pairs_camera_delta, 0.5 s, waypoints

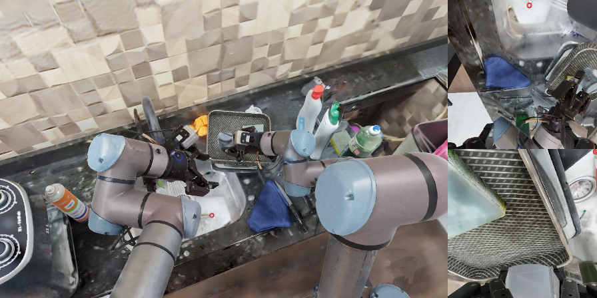R 14 -19 1064, -71 -1 70, -47 75 -46, 53. L -33 60 807, 67 18 72, -28 -84 46, 80. Camera 1025, 0 -50 -86

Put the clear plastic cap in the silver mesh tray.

R: position x=-6 y=+11 z=+40 rotation rx=-0.2 ry=+1.0 rz=+2.8 grip=+21 | L: position x=+0 y=+0 z=+1 rotation rx=-0.1 ry=-0.4 rz=-0.1 grip=-1
